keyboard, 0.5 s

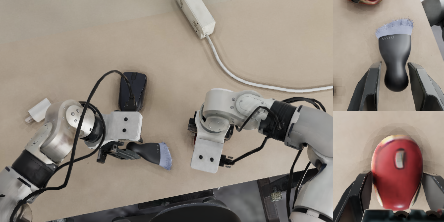R 84 913 190, -1 100 -3, -98 0 21, 51. L -57 877 156, 64 75 -16, -12 -10 -99, 29. Camera 934, 0 97 25, 100 0 0

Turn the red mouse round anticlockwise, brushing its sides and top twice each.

R> d1 f3 w1 q15 x9 L> x29
